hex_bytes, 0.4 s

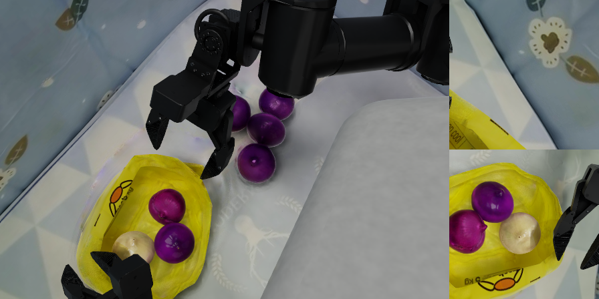R -78 681 171, -34 80 -50, -83 0 56, 88. L -251 753 12, -67 53 52, 74 47 48, 40. Camera 871, 0 96 28, 100 0 0

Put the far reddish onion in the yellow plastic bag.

7DD7FD73480585B81F0017FE74179A81B7F1701739
